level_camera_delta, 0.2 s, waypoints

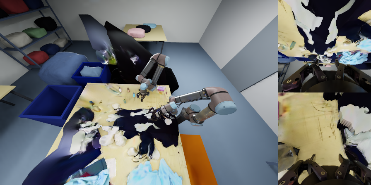R 54 1041 611, 0 100 0, -27 0 -96, 87. L 98 880 286, -83 51 -22, 25 -1 -97, 66. Camera 1152, 0 82 57, 100 0 0

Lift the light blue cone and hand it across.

R430500530500500500501 L500500500500500499501
